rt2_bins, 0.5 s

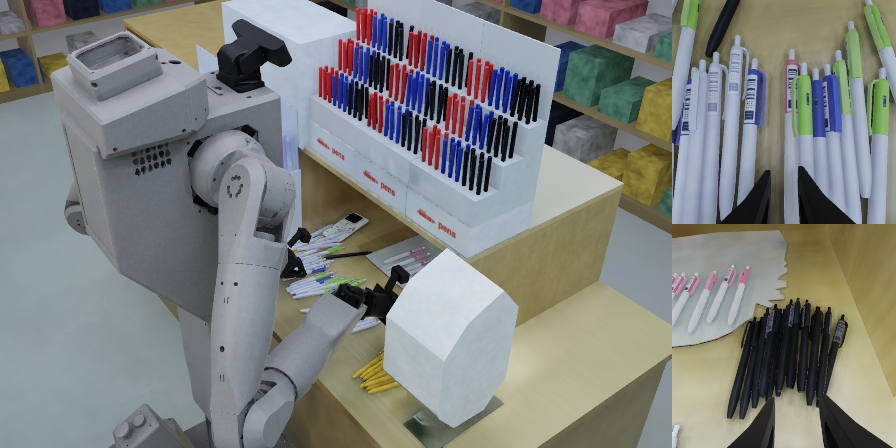R 388 -230 105, 86 -5 -50, -6 -100 0, 27. L 307 122 33, 64 -10 -76, -15 -99 0, 17. Camera -575 -1241 1306, 49 66 -56, 81 -59 0

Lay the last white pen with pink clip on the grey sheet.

0 128 128 128 128 128 128 177 130 131 119 129 128 127 204
